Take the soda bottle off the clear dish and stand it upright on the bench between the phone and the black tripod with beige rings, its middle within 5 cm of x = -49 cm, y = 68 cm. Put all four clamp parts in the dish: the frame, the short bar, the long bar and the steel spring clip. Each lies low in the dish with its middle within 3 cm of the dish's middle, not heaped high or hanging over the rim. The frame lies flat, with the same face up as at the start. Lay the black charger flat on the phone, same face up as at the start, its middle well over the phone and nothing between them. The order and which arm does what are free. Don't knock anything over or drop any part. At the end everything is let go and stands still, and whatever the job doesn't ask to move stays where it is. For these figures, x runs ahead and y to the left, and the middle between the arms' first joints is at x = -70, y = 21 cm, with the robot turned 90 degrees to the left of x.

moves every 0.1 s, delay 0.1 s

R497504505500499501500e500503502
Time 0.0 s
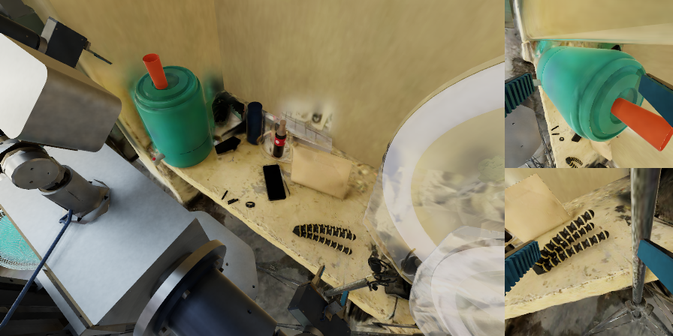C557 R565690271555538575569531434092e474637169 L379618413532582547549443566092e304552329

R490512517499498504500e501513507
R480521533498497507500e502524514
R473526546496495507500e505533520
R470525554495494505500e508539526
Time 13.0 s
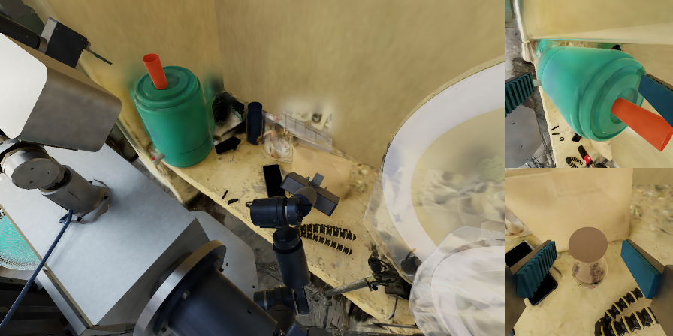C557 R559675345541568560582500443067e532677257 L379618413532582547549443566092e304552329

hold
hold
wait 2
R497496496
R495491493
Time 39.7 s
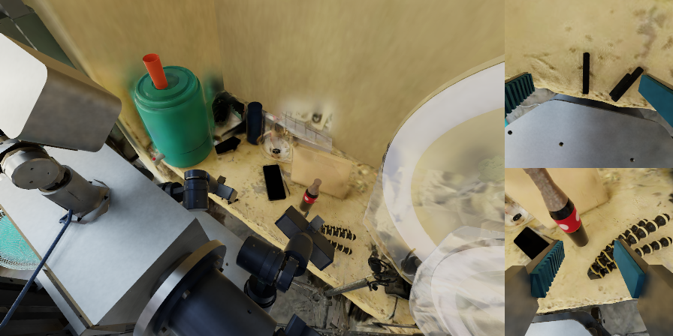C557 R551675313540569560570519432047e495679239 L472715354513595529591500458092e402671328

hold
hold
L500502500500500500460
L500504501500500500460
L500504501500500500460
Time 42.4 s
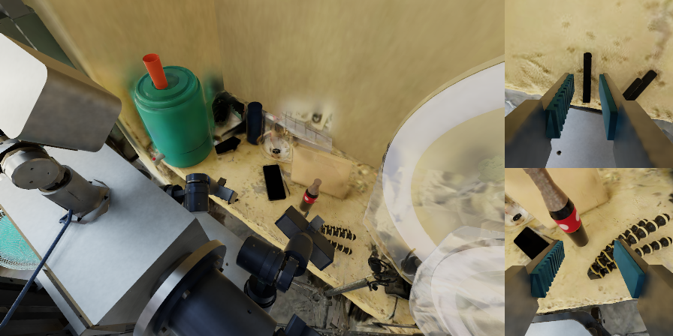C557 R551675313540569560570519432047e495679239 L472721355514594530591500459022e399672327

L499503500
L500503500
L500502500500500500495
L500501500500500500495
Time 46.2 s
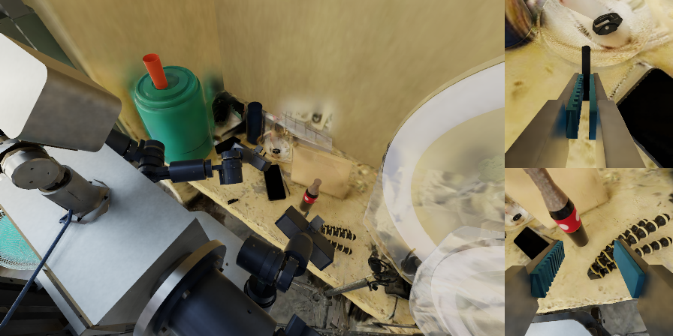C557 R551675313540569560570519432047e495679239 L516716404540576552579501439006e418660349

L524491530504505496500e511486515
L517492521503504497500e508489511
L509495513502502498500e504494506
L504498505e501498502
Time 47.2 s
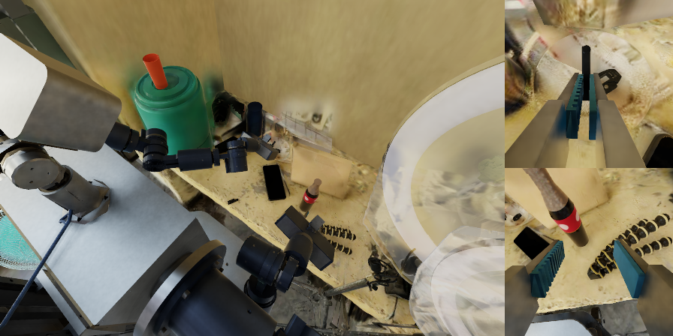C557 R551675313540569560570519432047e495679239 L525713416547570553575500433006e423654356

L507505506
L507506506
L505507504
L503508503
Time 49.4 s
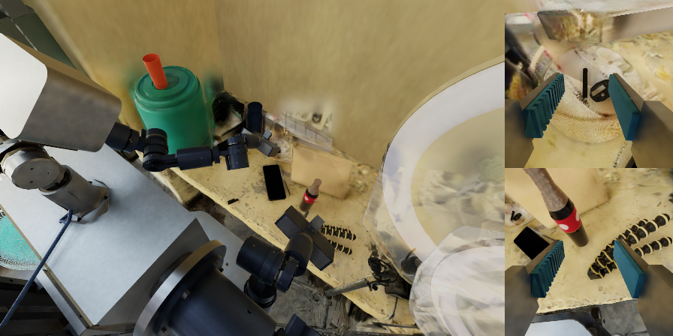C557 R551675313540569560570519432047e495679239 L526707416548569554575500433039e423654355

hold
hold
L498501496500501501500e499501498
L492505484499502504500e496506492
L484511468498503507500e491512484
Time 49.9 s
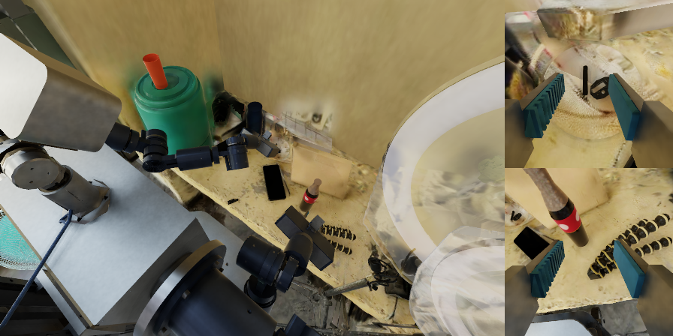C557 R551675313540569560570519432047e495679239 L524707415547570554574502433039e422656354

L476515454497505509500e486518477
L468516442495508511500e482521470
L460515433493509512500e479520465
L455512427491510512500e477518462
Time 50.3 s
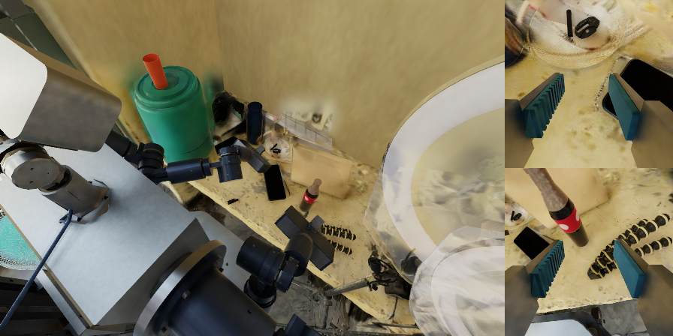C557 R551675313540569560570519432047e495679239 L513712395541579546566509426039e416662344

L451507426490511512500e477514462
L450502429489510511500e477510463
L452498436489510509500e479506466
L459496446490509507500e482504471
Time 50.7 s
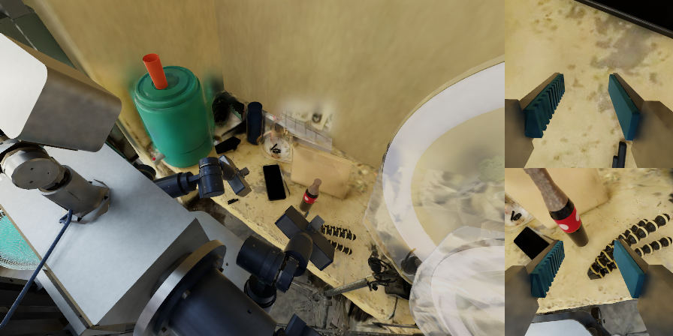C557 R551675313540569560570519432047e495679239 L493714365533590527552507415039e407668329

L468496459491506505500e487501478
L480497476494504503500e492500487
L492499491e497500495
L499500498
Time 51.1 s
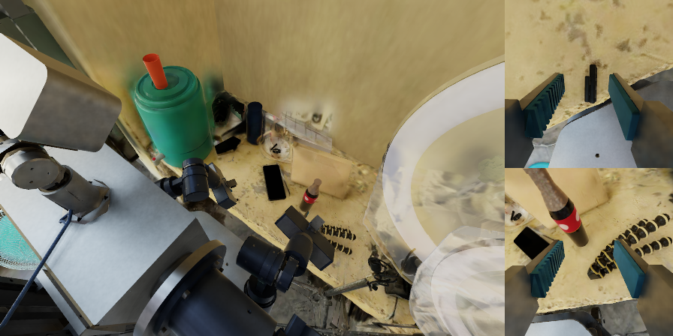C557 R551675313540569560570519432047e495679239 L482713350529595515544501410039e402669320

hold
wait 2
L500507500e496503501
L500522498500498500500e491507504
L499525497e489508505
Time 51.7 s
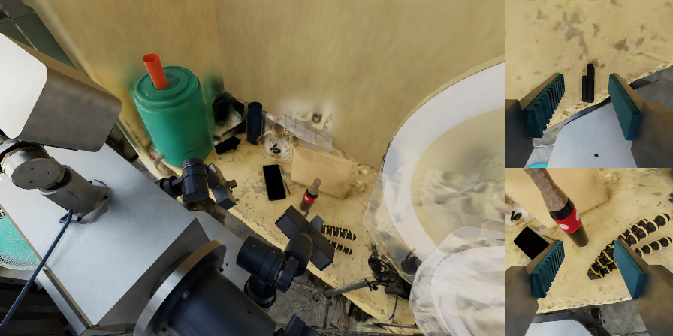C557 R551675313540569560570519432047e495679239 L483715350529595515545500411039e401669320

L499513499e494504503
L500503500
hold
hold
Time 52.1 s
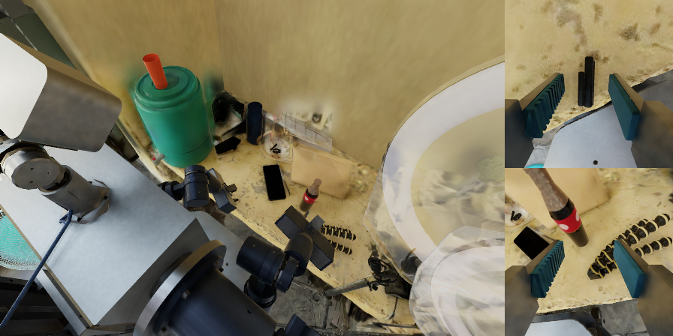C557 R551675313540569560570519432047e495679239 L482720349528595515545501411039e399671322

hold
L500503500500501500495
L500505501500502500495
L500505501500501500493
L500504500500500500494
L500502500500500500490
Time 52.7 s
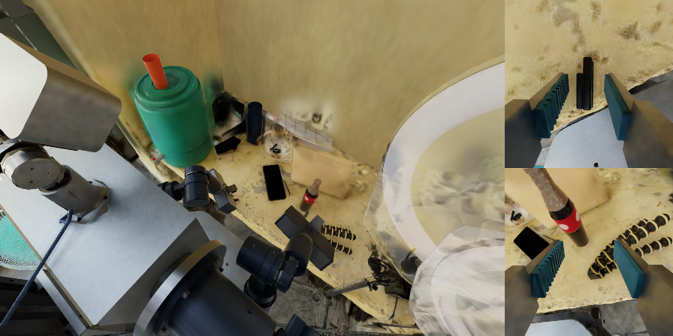C557 R551675313540569560570519432047e495679239 L483721349529595515544500410031e398671322

L500501500500500500490
L500500500500500500490
L500500500500500500490
L500500500500500500491
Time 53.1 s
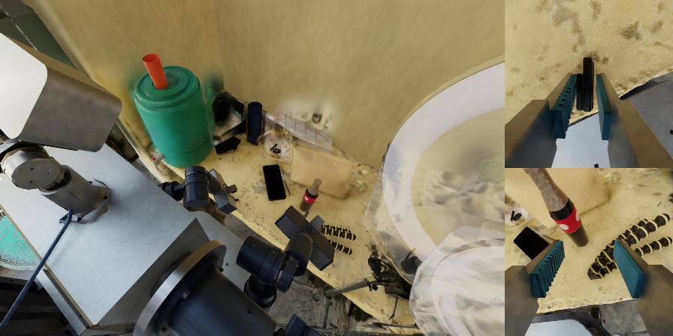C557 R551675313540569560570519432047e495679239 L483721349529595515544500410016e398672322

L500500500500500500493
L500500500500500500494
L500500500500500500495
L500500500500500500495
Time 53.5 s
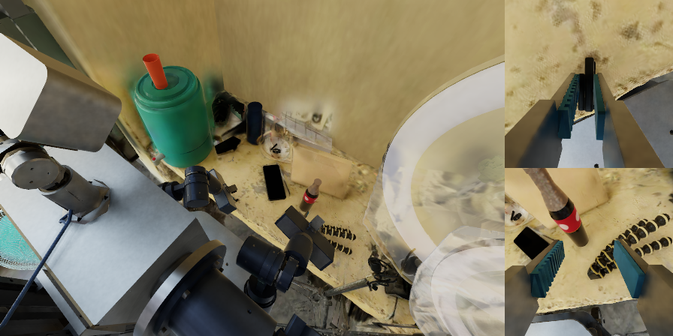C557 R551675313540569560570519432047e495679239 L483721349529595515544500410013e398672322

L500495500500500500505
L500490500
L500488500
L501488500
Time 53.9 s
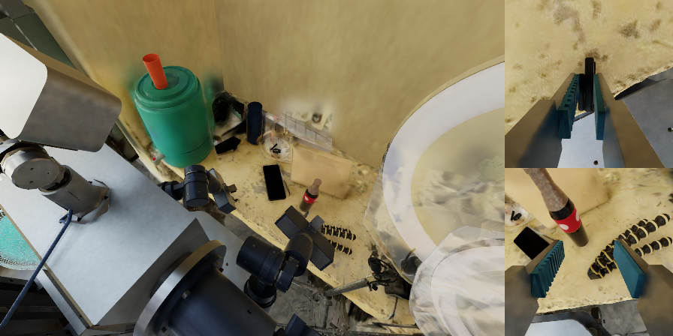C557 R551675313540569560570519432047e495679239 L482720349528595514544500410013e399671322

L501488500
L500488500
L500488500
L500488500
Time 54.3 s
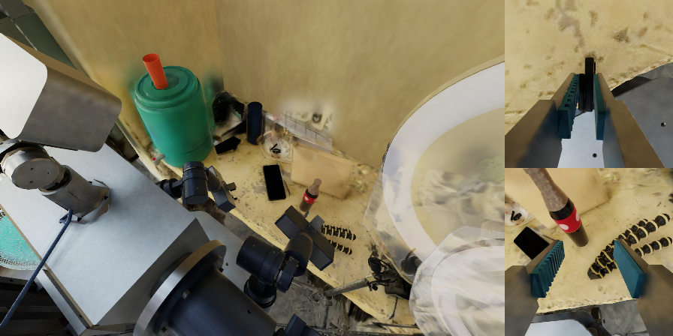C557 R551675313540569560570519432047e495679239 L482715348528595514544500410013e400670321

L500493500
L500498500
hold
hold
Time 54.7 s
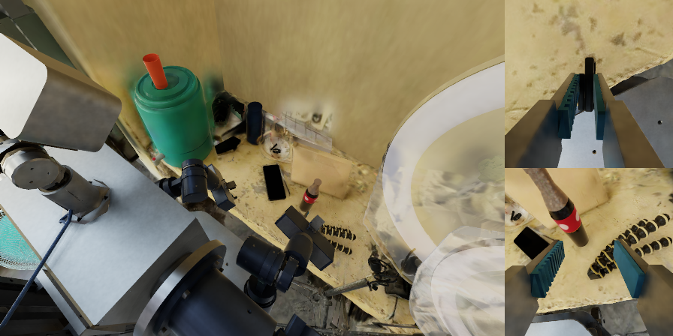C557 R551675313540569560570519432047e495679239 L482713348528595514544500410013e402669321

L503501504501499499500e501500502
L511503515504496498500e503500506
L520505530507493496500e507500512
L528506544509491494500e510499517
L534506555510489493500e513498522
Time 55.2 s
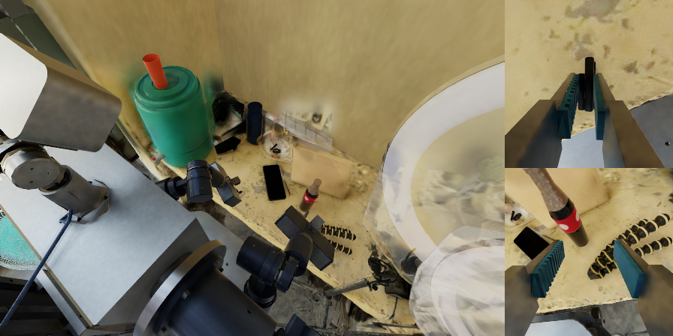C557 R551675313540569560570519432047e495679239 L488714357531592523551504414013e404669325

L538504562512489491500e515497526
L540501567512490489500e514496528
L540498569512491488500e515494529
L538494567511492487500e515492529
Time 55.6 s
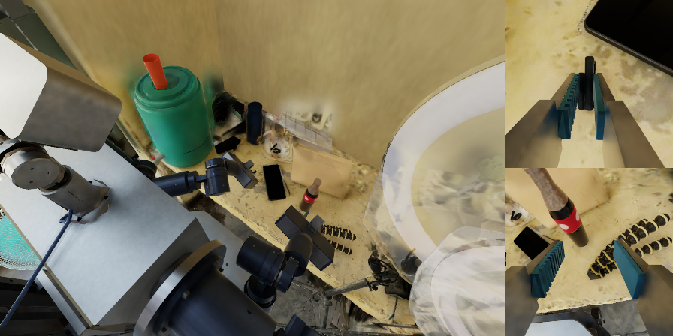C557 R551675313540569560570519432047e495679239 L504716384538582543565509425013e409667335

L535492562509493487500e514490528
L532491555507495488500e514489527
L528490547505497489500e512489524
L522490537503498491500e510490519
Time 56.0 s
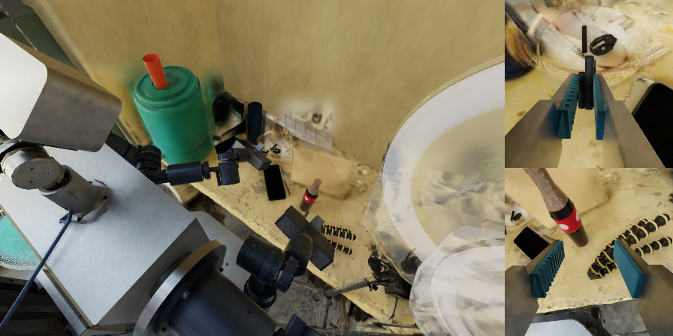C557 R551675313540569560570519432047e495679239 L518713408547568556573505432013e415664346

L515493527502499494500e507492514
L509495515501500496500e504496508
L503498506e501499503
hold
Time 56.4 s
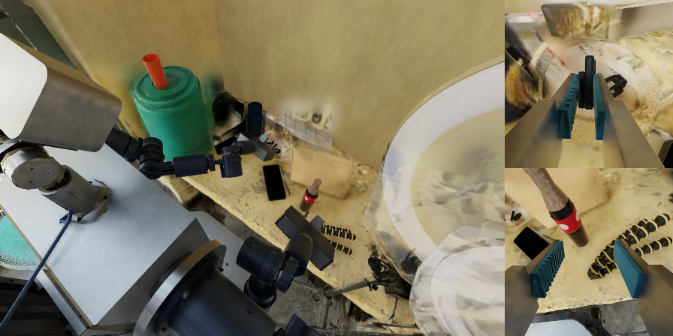C557 R551675313540569560570519432047e495679239 L524711418552563558574500433012e418661352

hold
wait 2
L503503503
L505506506
L505507508
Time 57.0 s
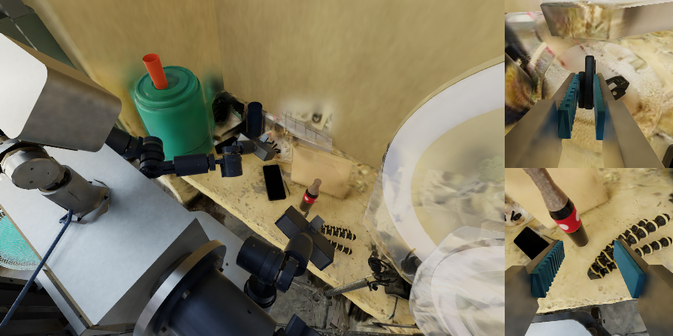C557 R551675313540569560570519432047e495679239 L524712419552563558575500433012e418660353

L505507508
L504508505
L502509503
L501505502501500500514
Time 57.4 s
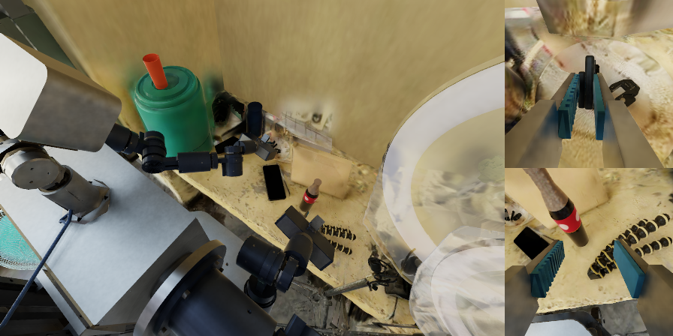C557 R551675313540569560570519432047e495679239 L526716422552563558575500434012e420657355

L500501500501500500507
hold
hold
hold
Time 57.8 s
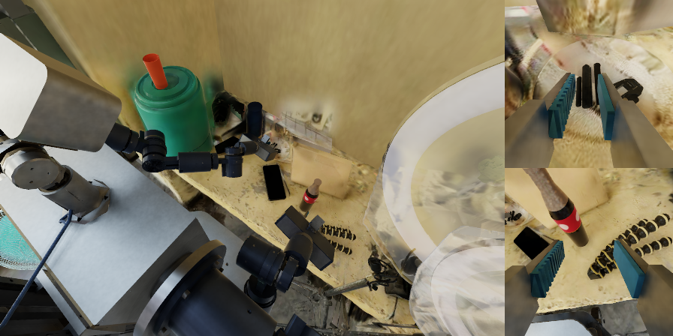C557 R551675313540569560570519432047e495679239 L526717422552562559575500434020e421657356

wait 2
L499495498
L497490497
L496489496499500500518e493507502
L496490495499500500518e493507504
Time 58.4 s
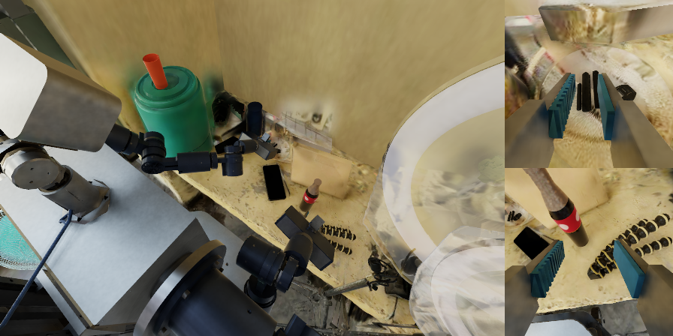C557 R551675313540569560570519432047e495679239 L526713421552561559574501433027e420658355

L496489496500500500505
L496489496
L495490496
L496489496
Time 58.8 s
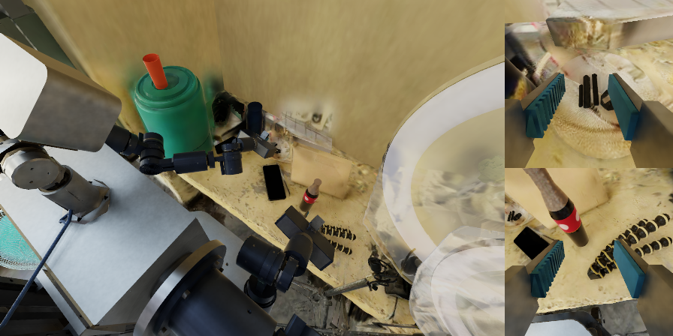C557 R551675313540569560570519432047e495679239 L524708420553561559574500433038e417660355

L498494497
hold
hold
hold
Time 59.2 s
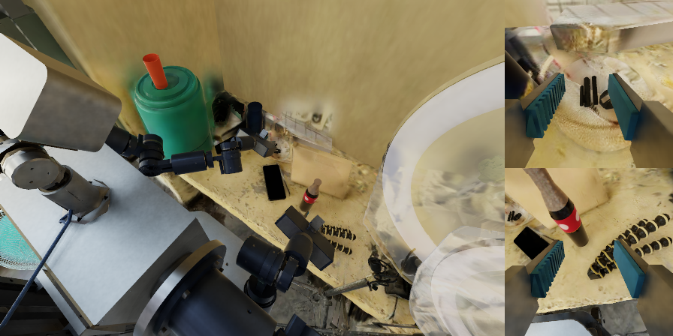C557 R551675313540569560570519432047e495679239 L524705419553561559575500433038e417660355

hold
L499500500497497500500e504496501
L496499500491488500500e513486503
L491496497485480500500e522474505
L488490493483476500500e525468505
L487489490485477500500e522469503
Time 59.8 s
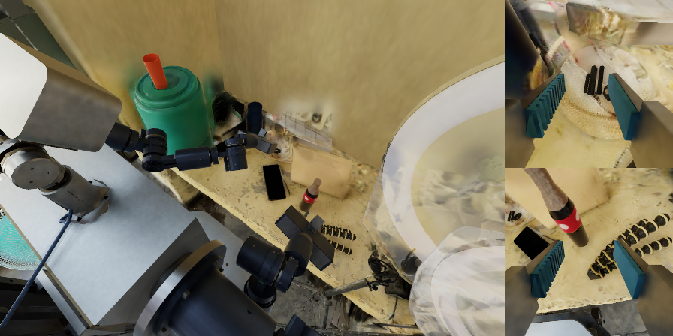C557 R551675313540569560570519432047e495679239 L520706418539571558587491452038e422655356

L491489491491486501500e514479501
L496494496497495501500e506491500
hold
hold
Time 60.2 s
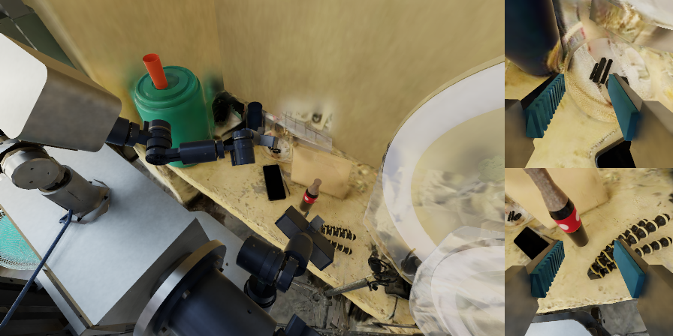C557 R551675313540569560570519432047e495679239 L516703415529578556594487469038e427647356

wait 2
L496502501498497499500e500500500
L484507502493487498500e501499499
L467514501486476498500e503497498
L454518497481468499500e503497498
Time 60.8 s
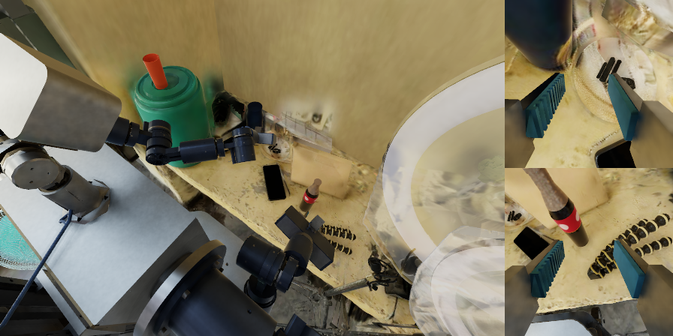C557 R551675313540569560570519432046e495679239 L511705416523582553597483484038e428646356

L447521492479462499500e504496498
L443520485478459501500e504497499
L445518479479461503500e503497500
L452514476482465504500e503498499
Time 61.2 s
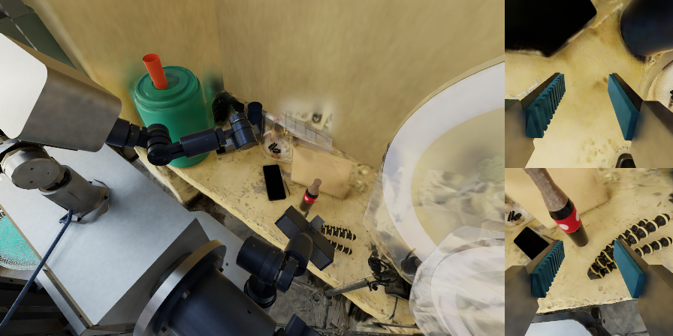C557 R551675313540569560570519432046e495679239 L489713411498595532588487545038e429645356

L463510478486473504500e502499499
L478505486492484503500e501500500
L492502495497494501500e500500500
hold
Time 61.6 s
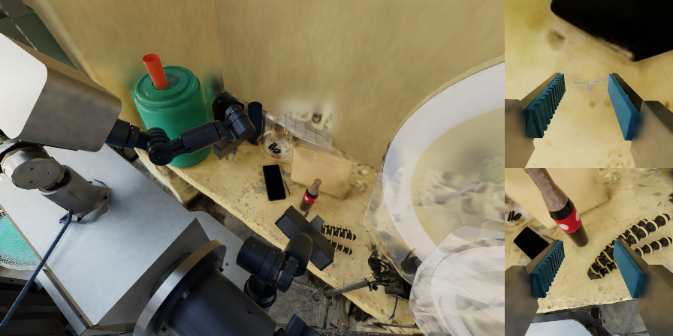C557 R551675313540569560570519432046e495679239 L476716403487598512569500573038e430644356

hold
hold
hold
L500502500500500500513
L500503500500500500513
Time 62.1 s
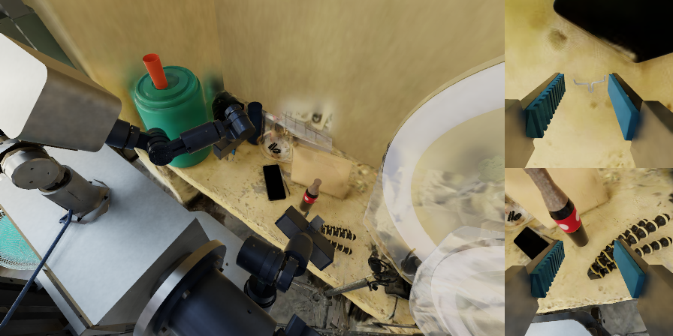C557 R551675313540569560570519432046e495679239 L476717403487598512568500573043e430644356

L500503501
L501503501
L501503500
L500503500
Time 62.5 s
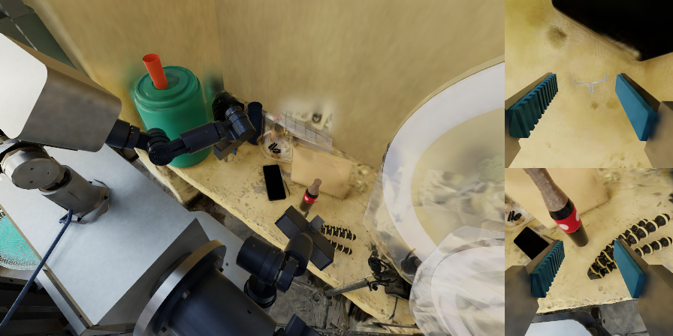C557 R551675313540569560570519432046e495679239 L476718403487598512568500573051e430644356

L500502501
L500502501
L500502501
L500502501
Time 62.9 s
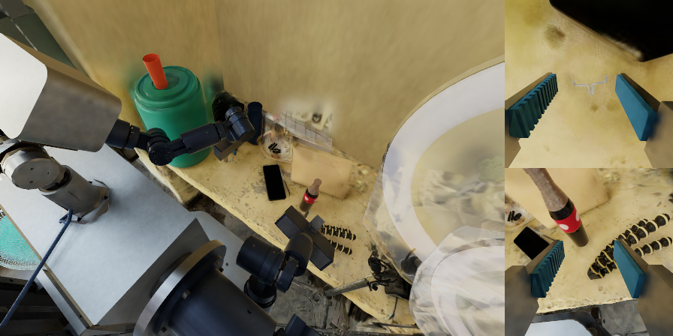C557 R551675313540569560570519432046e495679239 L476719403487598512568500573051e430644356

L500503500
L500503500
L500502501
L500502501
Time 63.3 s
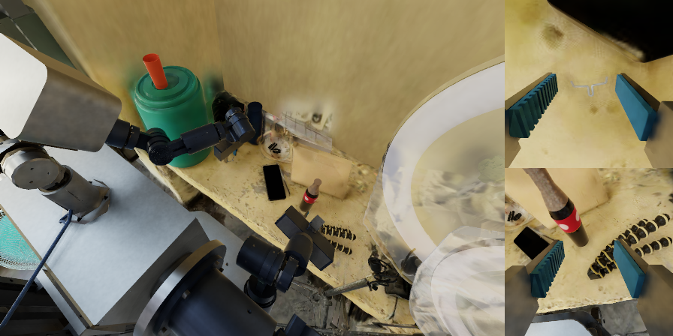C557 R551675313540569560570519432046e495679239 L476720403487598512568500573051e430645356

L500502500
L500503500e502497497
Le503497497
hold
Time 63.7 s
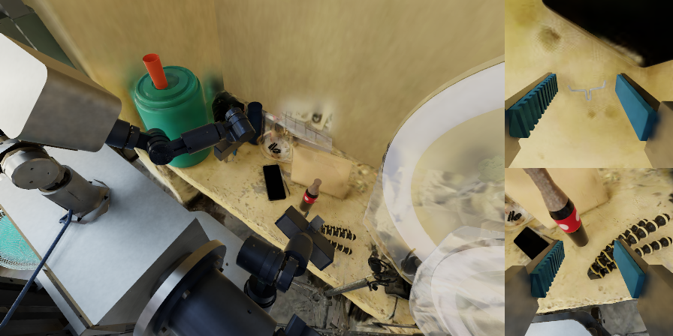C557 R551675313540569560570519432046e495679239 L476721404487598512568500574051e430644356

hold
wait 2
L501503500
L501506500
L500506500
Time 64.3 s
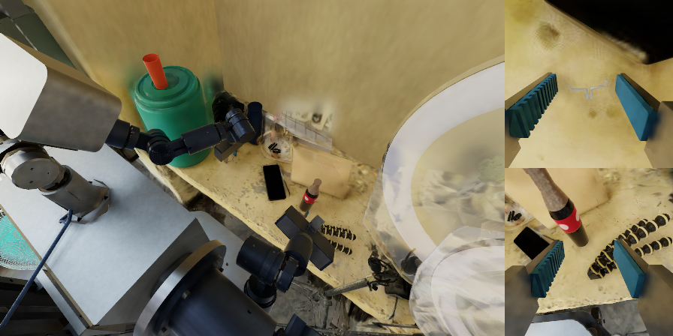C557 R551675313540569560570519432046e495679239 L476722403487598512568500573051e430644356

L500504500
L500502500500500500495
L500501501500500500495
L500500501500500500490
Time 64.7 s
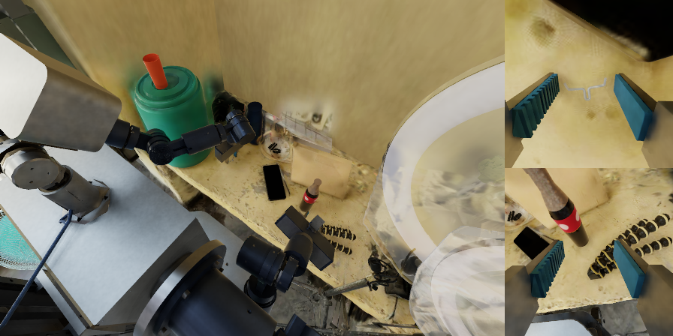C557 R551675313540569560570519432046e495679239 L477723404487598512568500573048e430644356

L500500500500500500490
L499500500500500500490
L499500500500500500490
L500500500500500500490
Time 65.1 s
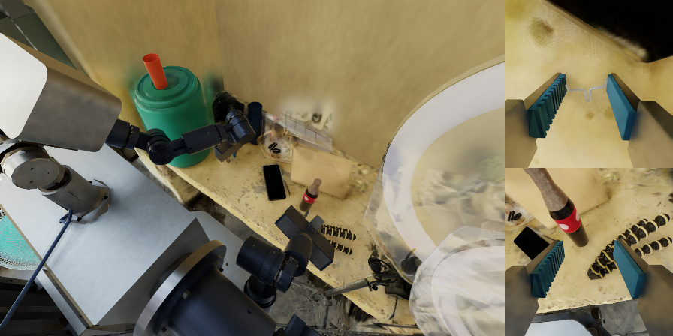C557 R551675313540569560570519432046e495679239 L477723404488598512568499573035e430644356

L500500500500500500490
L500500500500500500495
L500500500500500500495
L500495500500500500495
